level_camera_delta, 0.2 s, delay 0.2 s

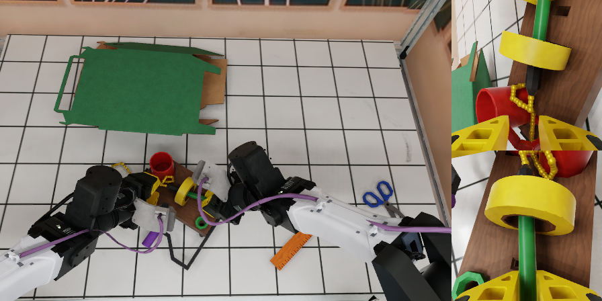R 1 789 267, -65 74 17, 33 7 94, 11. L -112 761 280, 52 62 59, -12 73 -67, 23. Camera 859, 4 90 44, 100 -5 0

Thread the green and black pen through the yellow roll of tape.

R499497498501524496489 L501501494498503500499
